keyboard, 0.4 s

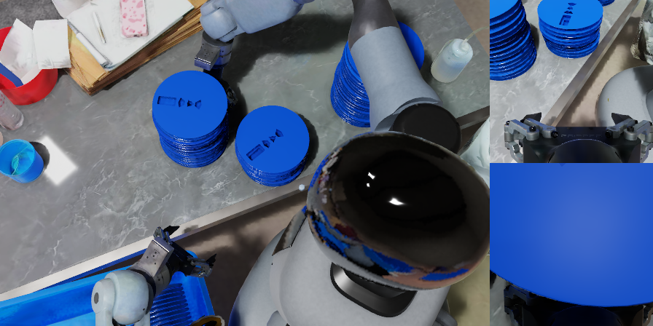R -103 1306 604, -17 91 -38, -92 -1 39, 103. L -106 1190 234, 37 79 49, 80 0 -60, 103. Camera 1311, 0 94 33, 100 0 0

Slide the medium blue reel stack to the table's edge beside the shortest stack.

R> a12 s56 q10 L> a11 r9 s23 q3
